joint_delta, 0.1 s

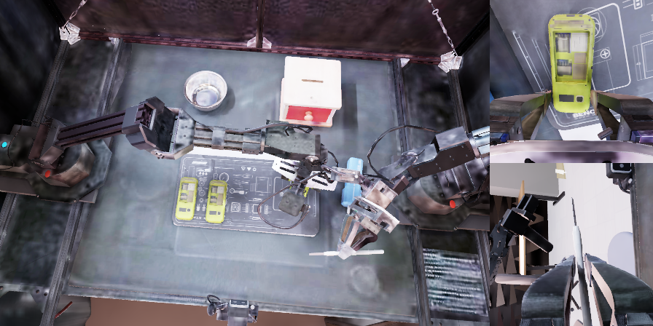R joints 11 -27 65 108 40 -54, -194 -193 185, -75 58 -32, 40 1 -92, 7. L joints 2 60 -57 0 84 108, 1 -139 24, 1 -7 -100, 32 94 -6, 46. Camera -293 4 865, 37 1 -93, 7 -100 2

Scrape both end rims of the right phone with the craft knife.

R500500500500500500493 L498461545501496540455
